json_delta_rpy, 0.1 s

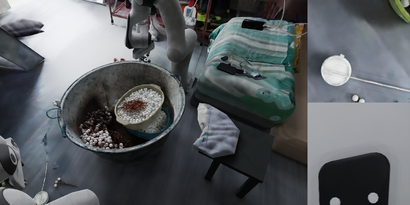R 355 -669 19, -2 0 -100, -30 -95 0, 64. L 306 432 218, -5 0 -100, 84 -55 -4, 77. Camera -321 485 1065, 29 -57 -77, -89 -46 0

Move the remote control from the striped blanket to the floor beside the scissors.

{"right": {"position": {"x": -0.1, "y": 0.4, "z": 3.1}, "grip": 0.81}, "left": {"grip": 1.00}}
